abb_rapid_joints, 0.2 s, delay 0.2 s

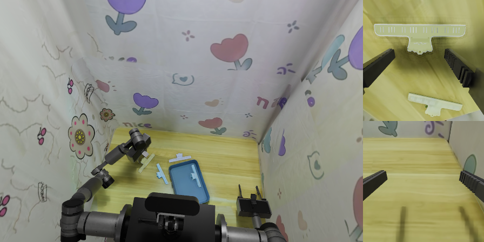R joints 47 -70 -77 -124 25 17 -1, 306 -394 73, 91 2 -41, 2 -100 -1, 92. L joints -128 -86 136 -97 -34 119 63, 429 242 56, 0 0 -100, -88 47 0, 65. Camera -91 -27 1310, 54 4 -84, 10 -99 2
T_ROB_R: MoveAbsJ [47.3,-70.3,-76.9,-124.0,25.0,17.5,-1.1], vmax, fine, tool0;
T_ROB_R: g_MoveTo 92.0;
T_ROB_L: MoveAbsJ [-128.0,-86.3,136.4,-97.0,-33.5,118.8,62.6], vmax, fine, tool0;
T_ROB_L: g_MoveTo 64.5;

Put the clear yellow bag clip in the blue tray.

T_ROB_L: MoveAbsJ [-126.9,-86.2,137.1,-96.0,-32.7,116.9,62.9], vmax, fine, tool0;
T_ROB_L: g_MoveTo 65.2;
